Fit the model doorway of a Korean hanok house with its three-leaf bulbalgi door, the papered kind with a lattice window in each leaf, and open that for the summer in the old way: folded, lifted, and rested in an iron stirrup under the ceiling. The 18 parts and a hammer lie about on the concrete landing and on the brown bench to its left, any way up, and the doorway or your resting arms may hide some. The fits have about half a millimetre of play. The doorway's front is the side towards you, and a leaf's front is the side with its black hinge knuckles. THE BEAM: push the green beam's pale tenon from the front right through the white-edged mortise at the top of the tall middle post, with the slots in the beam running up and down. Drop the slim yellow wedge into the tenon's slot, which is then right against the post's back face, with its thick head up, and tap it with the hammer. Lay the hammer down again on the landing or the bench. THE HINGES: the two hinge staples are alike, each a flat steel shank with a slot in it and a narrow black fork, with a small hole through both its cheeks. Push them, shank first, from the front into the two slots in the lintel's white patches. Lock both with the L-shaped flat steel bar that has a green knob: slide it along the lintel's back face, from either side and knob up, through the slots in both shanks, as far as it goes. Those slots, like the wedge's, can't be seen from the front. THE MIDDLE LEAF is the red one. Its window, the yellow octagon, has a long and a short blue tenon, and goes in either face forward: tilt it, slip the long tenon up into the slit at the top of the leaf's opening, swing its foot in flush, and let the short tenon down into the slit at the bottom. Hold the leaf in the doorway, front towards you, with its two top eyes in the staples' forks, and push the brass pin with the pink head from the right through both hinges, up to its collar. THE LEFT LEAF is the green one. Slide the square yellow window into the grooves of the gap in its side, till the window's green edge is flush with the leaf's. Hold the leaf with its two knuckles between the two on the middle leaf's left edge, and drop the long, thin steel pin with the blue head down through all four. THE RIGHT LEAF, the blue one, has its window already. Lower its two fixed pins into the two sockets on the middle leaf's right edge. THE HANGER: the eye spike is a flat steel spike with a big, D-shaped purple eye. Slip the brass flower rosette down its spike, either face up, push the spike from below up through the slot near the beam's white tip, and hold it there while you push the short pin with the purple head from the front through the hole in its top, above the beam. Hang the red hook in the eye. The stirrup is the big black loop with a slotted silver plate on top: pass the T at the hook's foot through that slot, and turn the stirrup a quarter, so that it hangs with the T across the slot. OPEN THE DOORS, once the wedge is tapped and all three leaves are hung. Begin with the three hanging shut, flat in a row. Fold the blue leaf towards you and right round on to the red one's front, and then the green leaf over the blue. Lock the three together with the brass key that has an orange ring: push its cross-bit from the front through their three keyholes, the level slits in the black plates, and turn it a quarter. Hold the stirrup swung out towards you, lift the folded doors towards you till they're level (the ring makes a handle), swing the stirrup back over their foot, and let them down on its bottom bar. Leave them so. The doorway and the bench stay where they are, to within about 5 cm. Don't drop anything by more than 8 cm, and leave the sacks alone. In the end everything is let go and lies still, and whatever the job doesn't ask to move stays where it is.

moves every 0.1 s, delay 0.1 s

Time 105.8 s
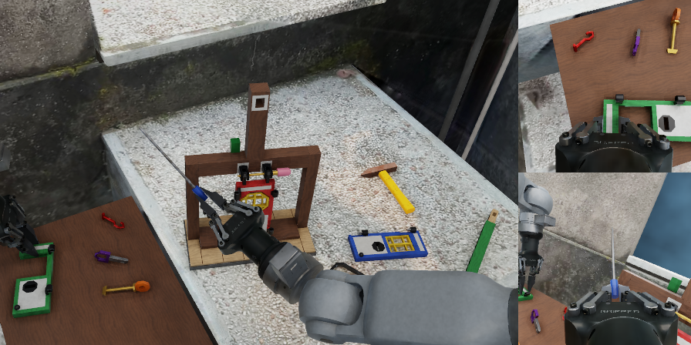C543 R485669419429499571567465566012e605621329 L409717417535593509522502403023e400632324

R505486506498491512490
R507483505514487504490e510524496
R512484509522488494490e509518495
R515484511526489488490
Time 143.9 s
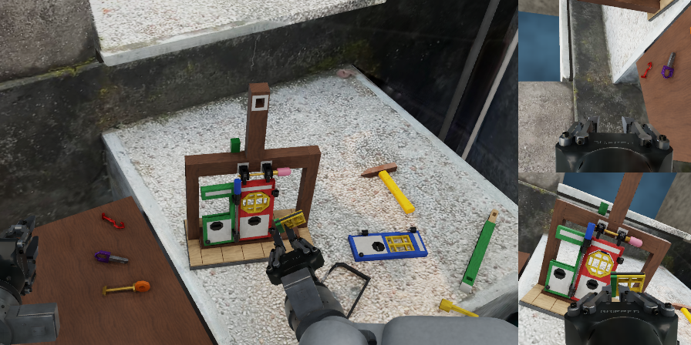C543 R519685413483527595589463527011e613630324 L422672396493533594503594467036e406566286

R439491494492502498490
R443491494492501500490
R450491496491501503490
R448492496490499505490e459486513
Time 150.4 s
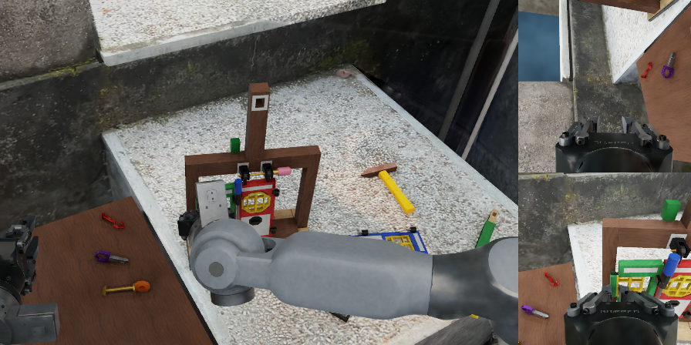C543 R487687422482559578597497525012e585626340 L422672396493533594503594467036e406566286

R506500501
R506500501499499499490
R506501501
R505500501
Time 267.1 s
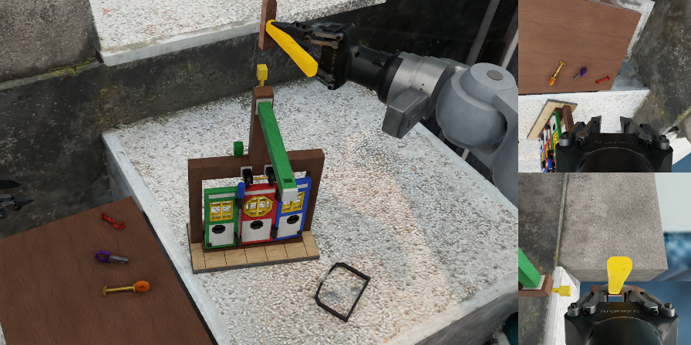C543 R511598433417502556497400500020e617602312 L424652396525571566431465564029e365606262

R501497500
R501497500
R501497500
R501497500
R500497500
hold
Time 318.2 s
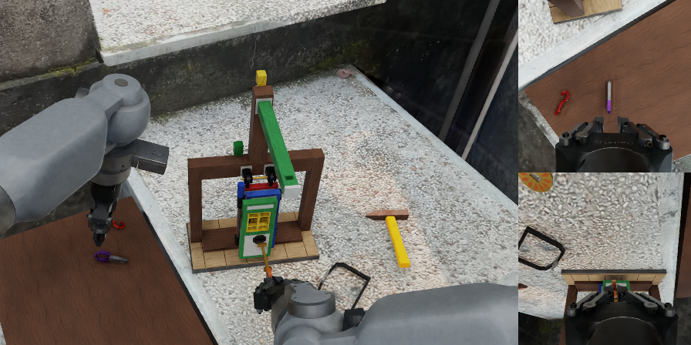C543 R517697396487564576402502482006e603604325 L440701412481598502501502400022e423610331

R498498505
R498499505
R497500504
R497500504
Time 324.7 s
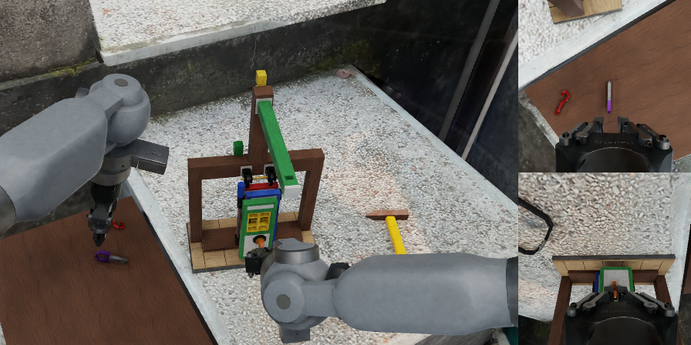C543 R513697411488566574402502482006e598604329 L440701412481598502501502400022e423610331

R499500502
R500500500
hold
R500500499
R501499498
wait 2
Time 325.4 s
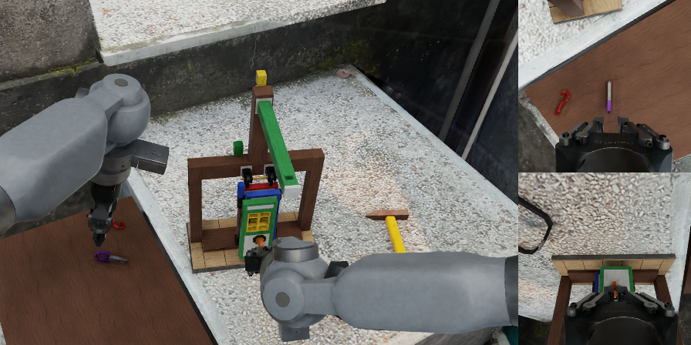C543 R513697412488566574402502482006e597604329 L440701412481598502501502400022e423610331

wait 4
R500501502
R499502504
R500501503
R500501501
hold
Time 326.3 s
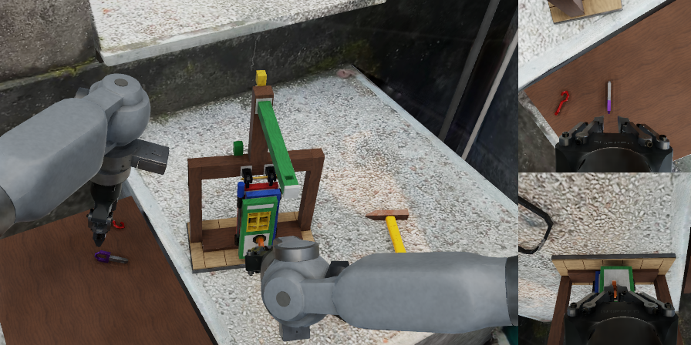C543 R513697412488566574402502482006e598605329 L440701412481598502501502400022e423610331

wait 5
R500500501499500504495
R500500501498500509495
R500500500496501520495
R499500499495501529495
R500500499493501534495
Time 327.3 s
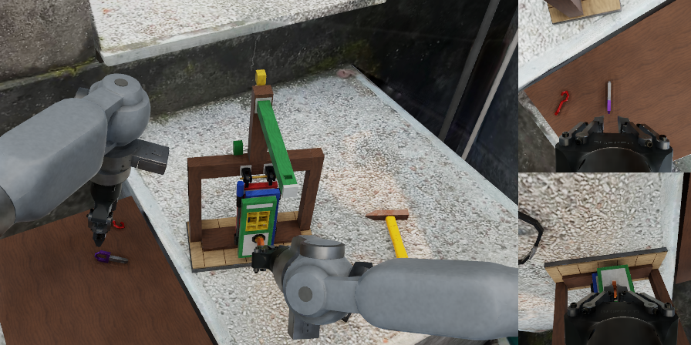C543 R513697412474565572403481482006e607610325 L440701412481598502501502400022e423610331

R501499499492501535495
R504499501492502535495
R505500502492502535495
R505500503492502535495
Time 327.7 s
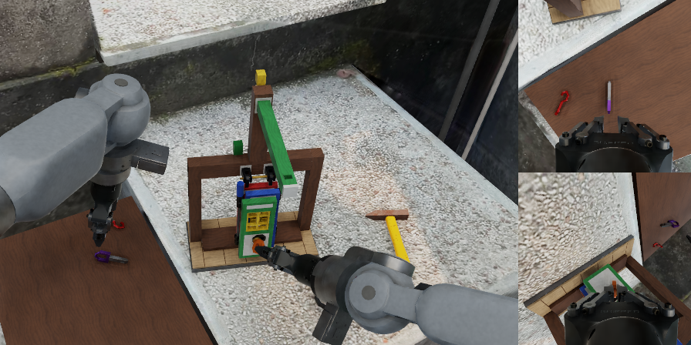C543 R512696411443549566426434486006e622624314 L440701412481598502501502400022e423610331

R505500503491502535495
R505501503491502533495
R505501503492502531495
R504502503494501526495e493514508
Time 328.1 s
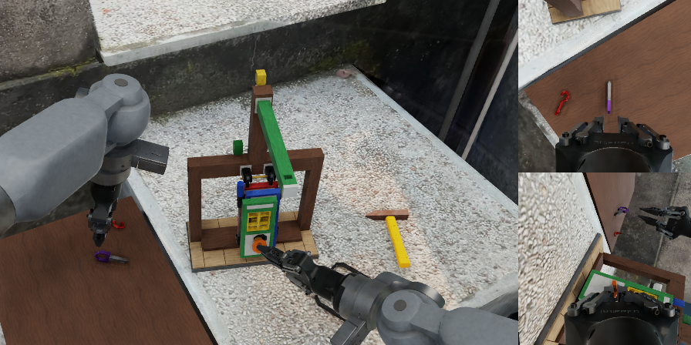C543 R513695411425521563469405495006e627636310 L440701412481598502501502400022e423610331

R503503503495501521495e490507512
R500503501496500512495
R501503501498500507495
R500501501499501504495
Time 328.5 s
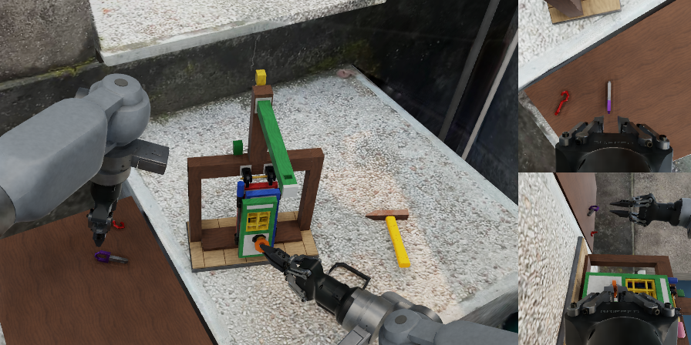C543 R514695412422504563495400500006e625640313 L440701412481598502501502400022e423610331

R500502500e496494505
Re496493505
R499502499
hold
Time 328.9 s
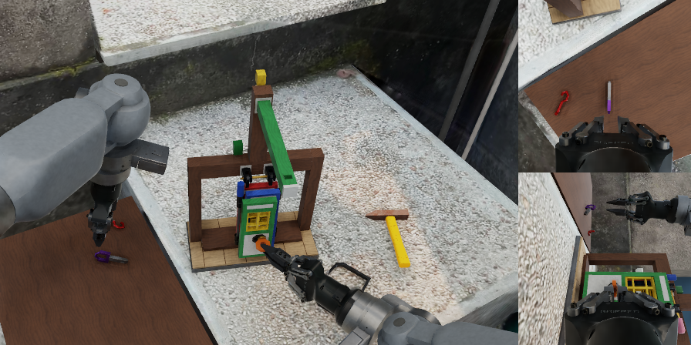C543 R515696412423502564497400500006e624640314 L440701412481598502501502400022e423610331

hold
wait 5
R499501499500499500515
R499501499500499500515
R500500501500500500512
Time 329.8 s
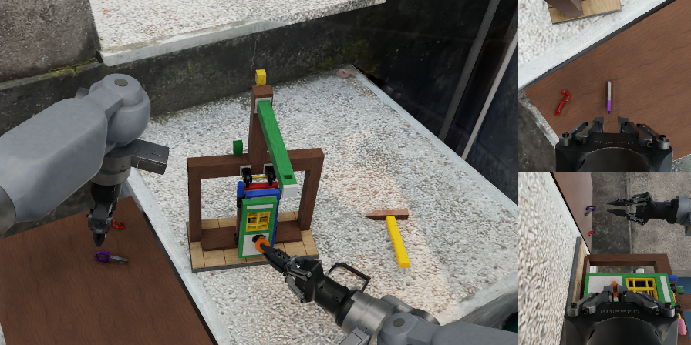C543 R514696412423502563498400501011e623640314 L440701412481598502501502400022e423610331

R501498502
R501497501
R501497501
R501497501
R500497501
R500497501
R500497501
R501497501
R501497501
R500498501
R500498501
R500498501
R501498501
R501498501
R500498501
R500498501
R500498501
hold
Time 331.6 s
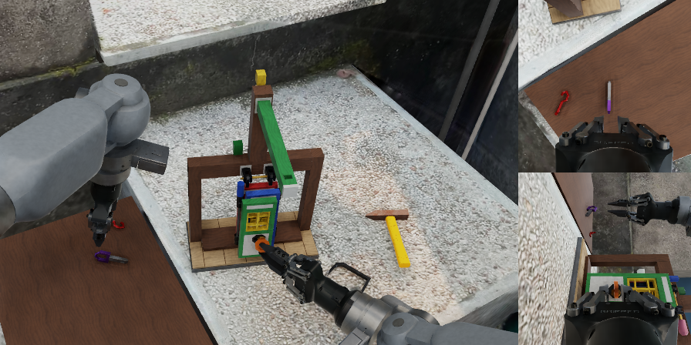C543 R514696412422503563497400501019e624640314 L440701412481598502501502400022e423610331

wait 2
R506500496
R512499492
R520500485
R525500480e512483486
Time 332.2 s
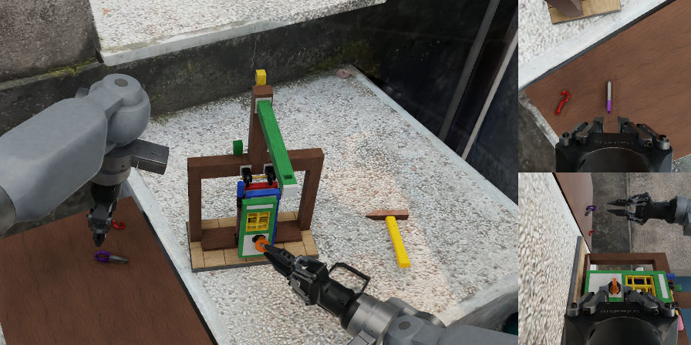C543 R517696410423502563497400500019e626639312 L440701412481598502501502400022e423610331

R523503478501495493500e512475485
R518504478502491485500
R518501479505486478500
R517502476507482473500
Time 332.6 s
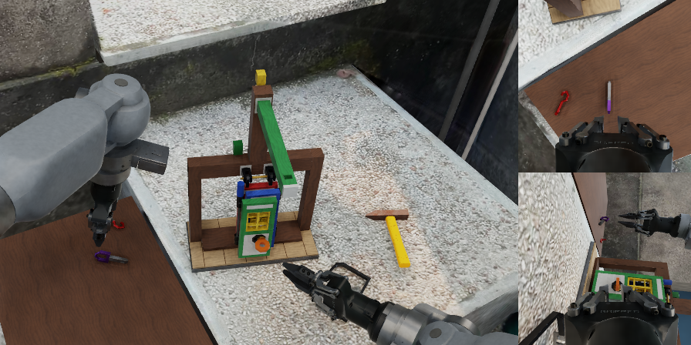C543 R525697400418514555482402497019e630631305 L440701412481598502501502400022e423610331

R518501478508481471529
R518501477507481471529
R517500477507481471521
R517501477507481470506
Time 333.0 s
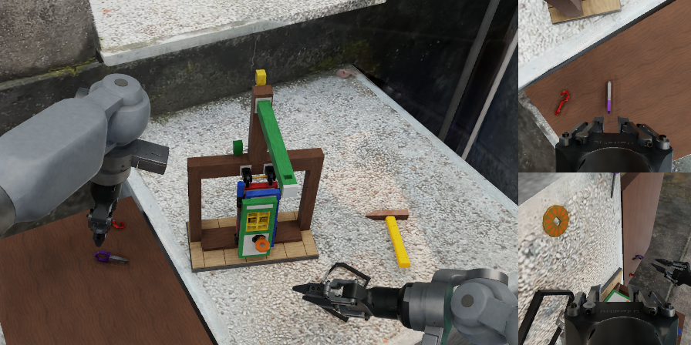C543 R531700390418547533445419479044e633620297 L440701412481598502501502400022e423610331

R516501476508480470500
R514501475508479471500
R514503474507480471500
R514503474506480470500e474451509
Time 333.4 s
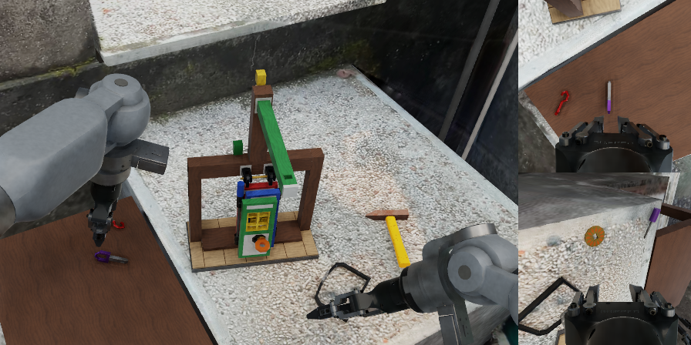C543 R538702379439577518426452454047e630609297 L440701412481598502501502400022e423610331

R514503474506480471500e466444510
R517503475506480471500
R515504478505484476500
R510503482504487480500e463459504
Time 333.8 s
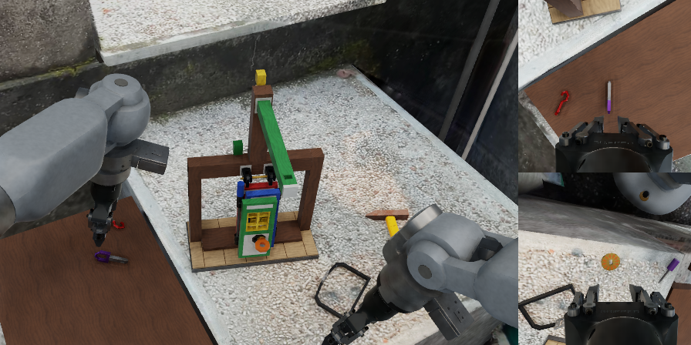C543 R543703369471595512429487431047e619591300 L440701412481598502501502400022e423610331

R509503487502491486500e467466503
R506502492502494492500
R505502496501498496500
R502501497e491492500
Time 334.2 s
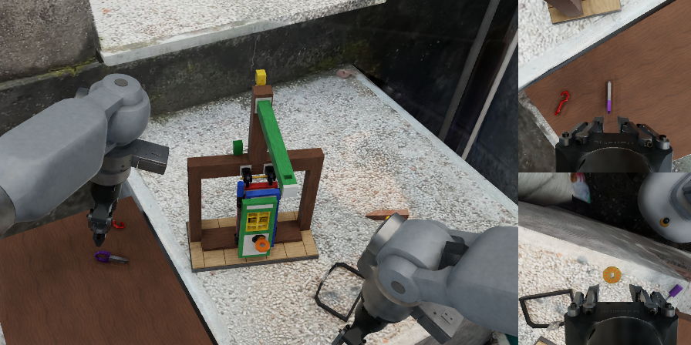C543 R545704365486598512436501423047e609580302 L440701412481598502501502400022e423610331

Re492493500
R502501499
R501501498
hold
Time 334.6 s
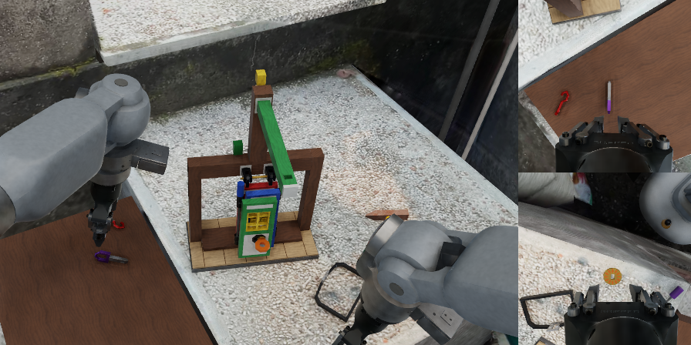C543 R546704365487598512436501423047e606578302 L440701412481598502501502400022e423610331

hold
R500506500
R501512500
R501517501e478491511
R501519502e471488512
R504517502
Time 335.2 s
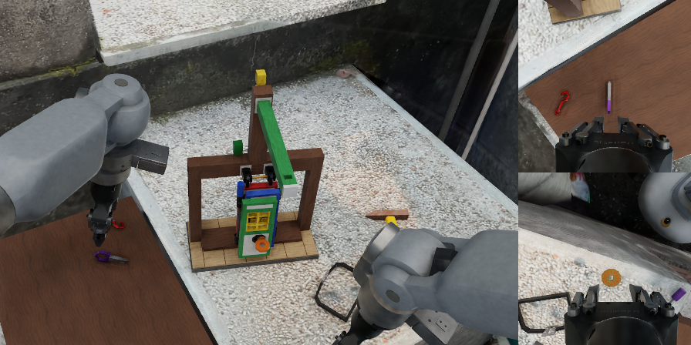C543 R545709365486598512437501423047e603577305 L440701412481598502501502400022e423610331

R503516500
R501511500e478493508
R501508500e473488506
R504503502
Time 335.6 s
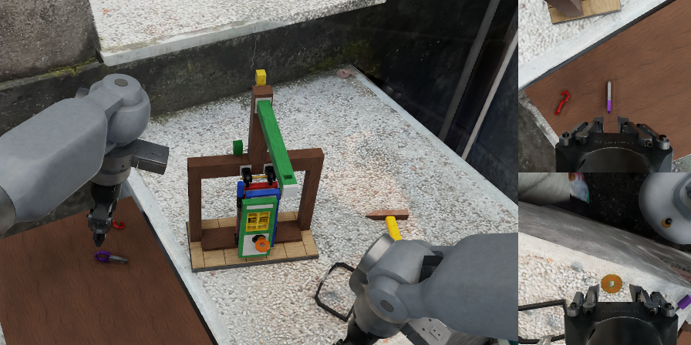C543 R545714365486598512437500423047e596575308 L440701412481598502501502400022e423610331

R503501501
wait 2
R501501501
R500502501
R500503501e485495503
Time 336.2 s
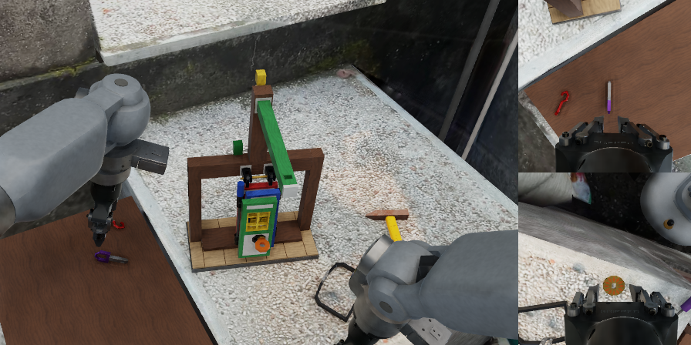C543 R545715366487598512436501423047e592573309 L440701412481598502501502400022e423610331

R500504500499500499500e482493504
R503503500
R501503500
R501504499
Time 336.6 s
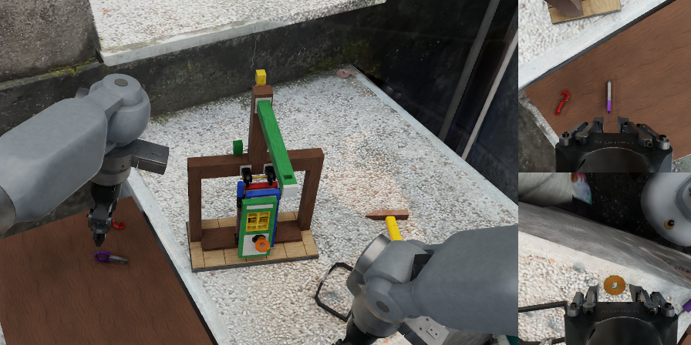C543 R545716366488599512436501423047e588572310 L440701412481598502501502400022e423610331

R501504499e490498503
R500504500e489497503
R502505499
R500500500
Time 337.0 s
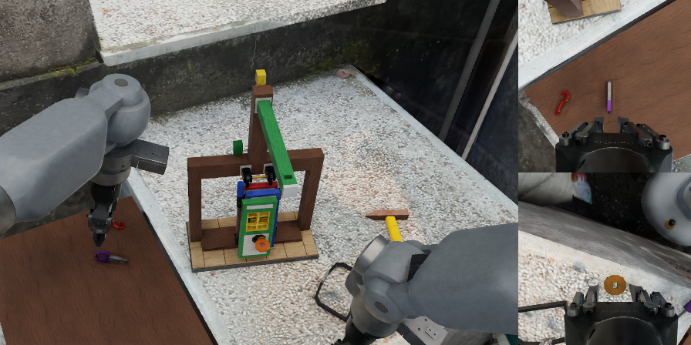C543 R545716367488598512437502423047e586571311 L440701412481598502501502400022e423610331

R500500500500500500500
hold
hold
hold
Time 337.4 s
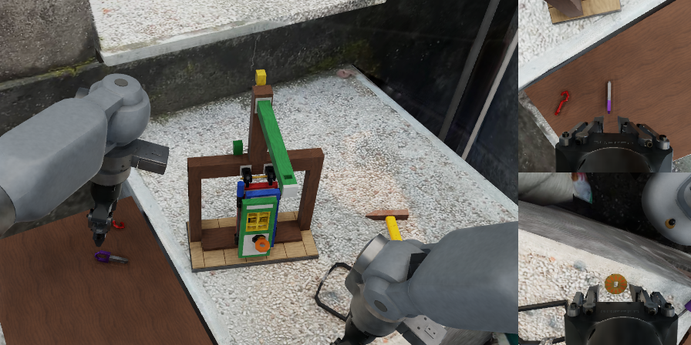C543 R545716367488598512436502423047e585571311 L440701412481598502501502400022e423610331

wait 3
L501505501
L501510502
L500515502
L501517502500500499500
L500516502e507501503
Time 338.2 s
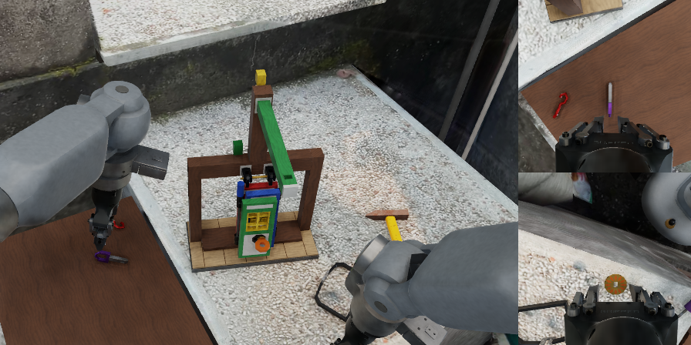C543 R545716367488598512436502423047e585571311 L440706413481598502501502400022e424612331

L500513501e508499502
L496508502
L499508501
L500507500
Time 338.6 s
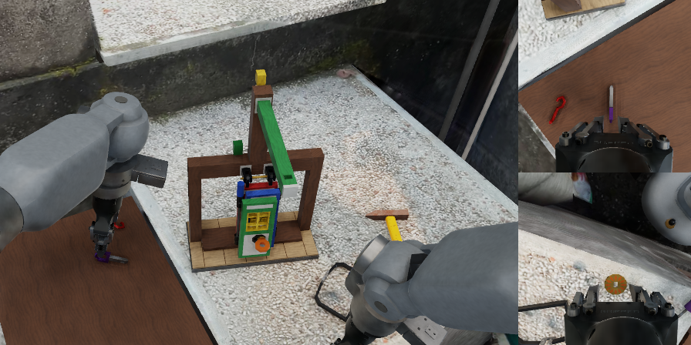C543 R545716367488598512437502423047e585571311 L440711413482598502501502400022e425613332

Re495498500 L500505500
Re495498500 L500502500
Le505497501
R500500500500500500460 L500500500500500500479e505497501
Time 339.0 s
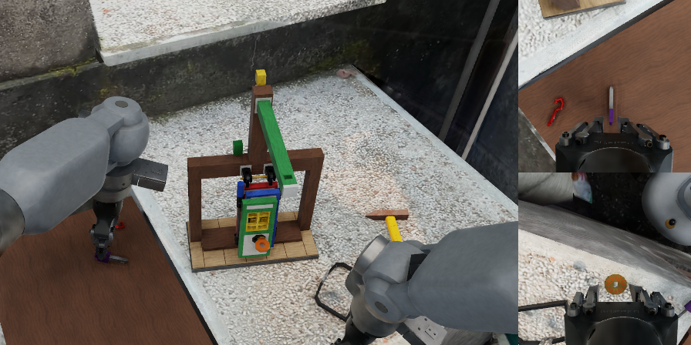C543 R545716367487598512437502423047e584571311 L440713413482598502501502400022e425614332

R500500500500500500460 L500499501500500501479
R500500500500500500463 L502500501500500500488
R500500500500500500465
R500500499500500500465
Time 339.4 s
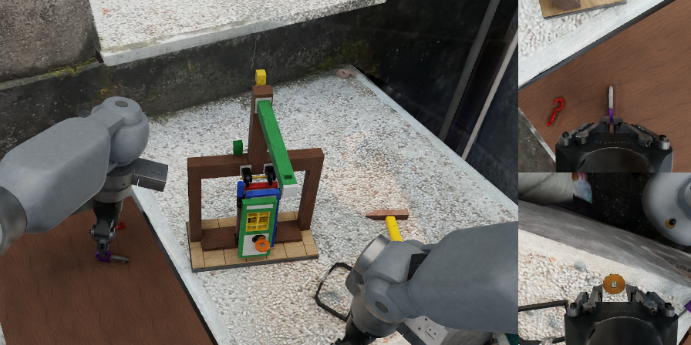C543 R545716367487598513437502423035e584571311 L440713413482598502501502400005e426613332

R500500499500500500465
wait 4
R500495500 L500491500
R500491500 L500483500
R499481502 L502474500501500499496
R499475503 L505472499501499497496
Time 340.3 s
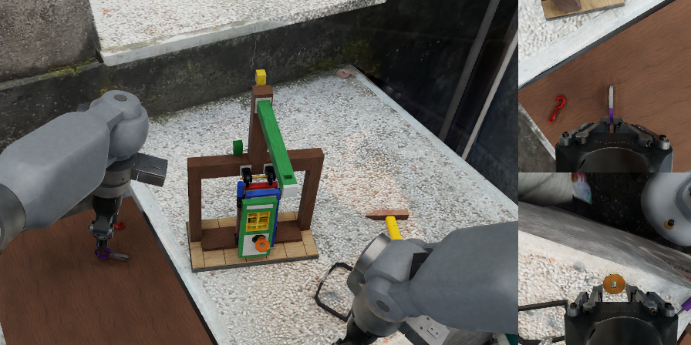C543 R545714366487599512437501423035e585569309 L440708413482598501501501400005e425611331

R495474505501496501490 L520483492503497489496
R491476506501491502490 L533494486505496482496e466483481
R484476510502483505490 L547499476506495474496e449489473
R479476512502478507490 L557499470508494470496
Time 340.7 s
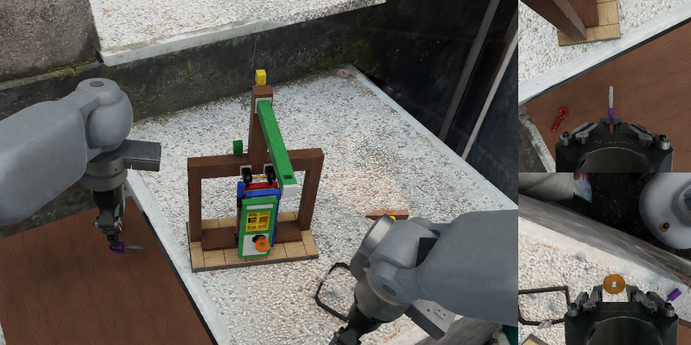C543 R543705366484598510445500416035e585566304 L451702410503600506508506400005e415606326

R476475513502476508490e503502500 L561499466508494468496
R474474513502474508490e501503504 L566500464508496467496
R475474514502473507490 L566501464508496467496
R474474514502473508490 L565500464508495467496e460537468
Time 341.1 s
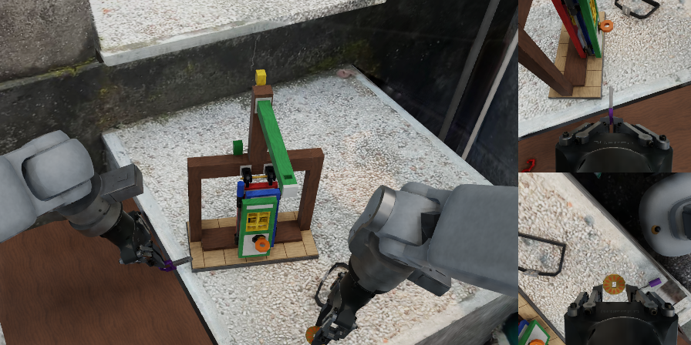C543 R533696368472596502480496402035e587567304 L475701399548585521523511403006e390615313

R474474514502474508490 L566498464508495467496e470538472
R475475514502474508490 L564499464508494468496
R478477513502477507490 L562500464507494469496
R480480513502480506490 L560498465507495469496
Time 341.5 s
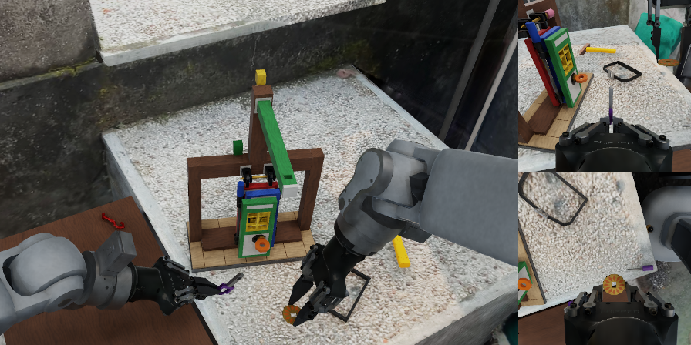C543 R524686371462592490520498402035e586571309 L501700387579550536537508408006e378631303

R484484510501484504490 L545498473505497476496e505521507
R487487509501488503490 L531501479503498484496e510508513
R491491508502492503490 L519498490503498491496
R494493506502495502490 L512502491501499495496
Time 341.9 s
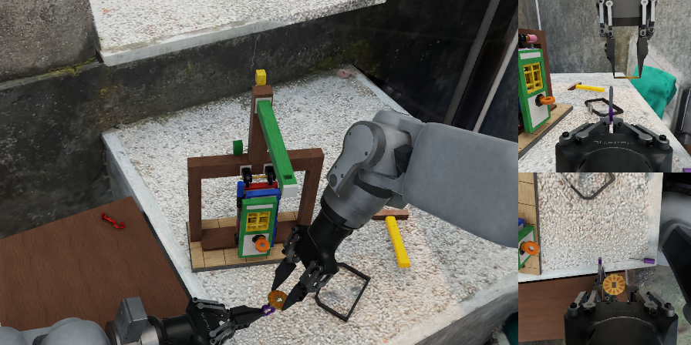C543 R519681373460590482541500409035e584574314 L517699378588521543544501410006e379640305

R497496503 L505500496e504495506
R498497503 L502500498e503492505
R499498503
R499498503
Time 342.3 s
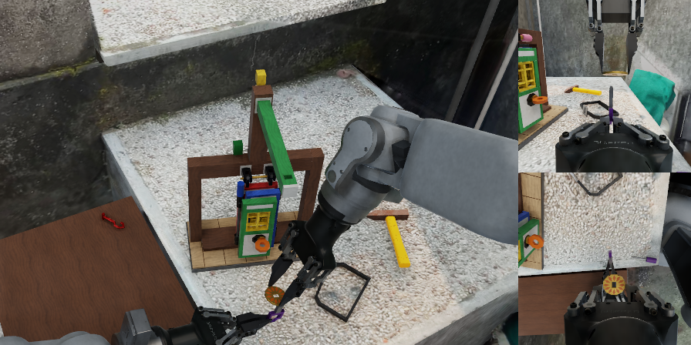C543 R518680373460590482543501410035e584574315 L519699376588518544544500410006e380640306

R499498502
R499498502
R499498502
R499498502
R499498502
R499498502
R499498502
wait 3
R501501501
R503503502500499501490
R504504502
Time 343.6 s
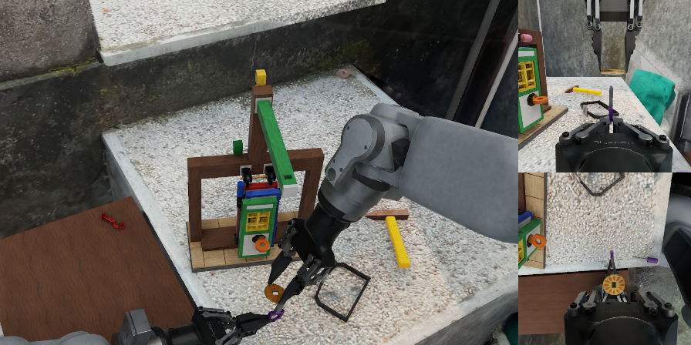C543 R518680374460590482544502410035e584574315 L519699376588518544544500410006e380640306

R504503502
R504503502501500500490
R505504502
R505504501500500501490
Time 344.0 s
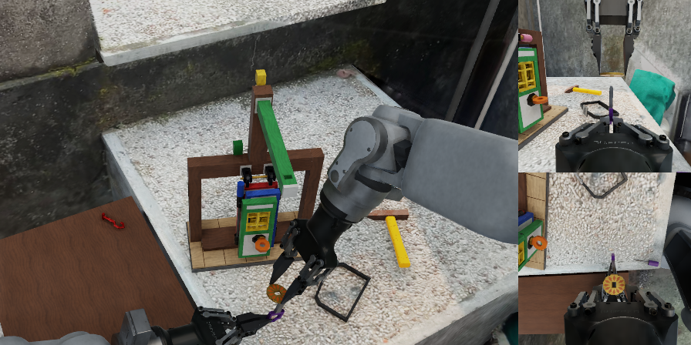C543 R519681375459590482545503411035e585575316 L519699376588518544544500410006e380640306

R504504501
R504505502500500501490
R504504503
R505504503501500500490
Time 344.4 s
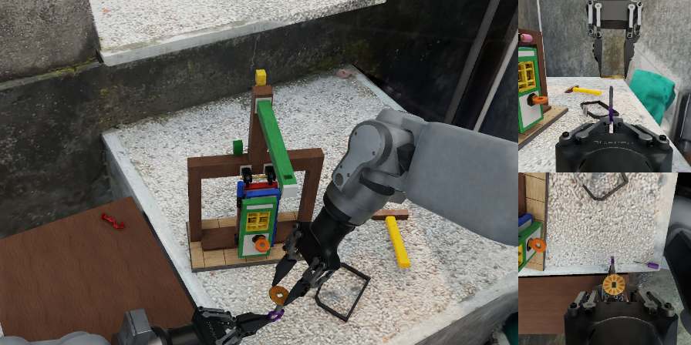C543 R520682375459589482546504411035e586576316 L519699376588518544544500410006e380640306

R505503503
R504504502500500501490
R504505501
R504506502501500501490
